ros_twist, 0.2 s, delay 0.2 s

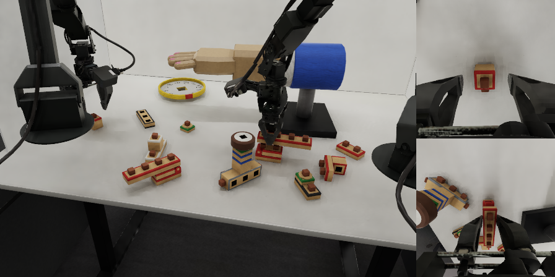R 257 -81 70, 1 0 -100, 100 -6 1, 31. L 308 414 69, 0 0 -100, -86 51 0, 56. Camera -451 -73 476, 84 17 -52, 20 -98 0

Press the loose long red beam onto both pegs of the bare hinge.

right_twist: {linear: {x: 0.000, y: 0.000, z: -0.007}, angular: {x: 0.00, y: 0.00, z: 0.00}}
right_gripper: {position: 0.000}
left_twist: {linear: {x: 0.000, y: 0.000, z: 0.000}, angular: {x: 0.00, y: 0.00, z: 0.00}}
left_gripper: {position: 0.056}
